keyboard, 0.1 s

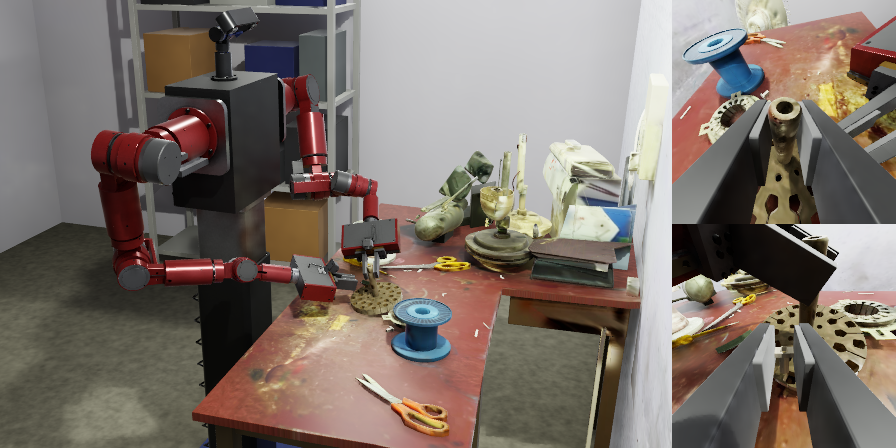R 37 796 1741, 93 24 28, 25 14 -96, 13. L 89 761 1731, -3 53 -85, -97 19 15, 17. Camera 860, 0 34 94, 100 0 0

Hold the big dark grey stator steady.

R> d5 f3 w1 k1 q1 l1 x4 L> x9
